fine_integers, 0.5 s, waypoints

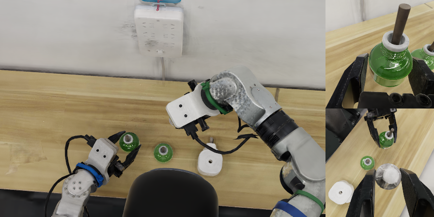R 279 15 207, -24 56 -80, 79 58 17, 26. L 249 114 65, 77 -51 -39, -54 -84 3, 43. Camera 15 7 1175, 28 4 -96, 14 -99 0
27898,1475,20719,-11098,-23486,-5807,2625,24853,11419,6512,22847,-6489,14992,4295

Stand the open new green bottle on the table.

27673,-500,22092,-4514,-27747,-5932,1548,23109,13659,1594,24659,-3865,16019,3136
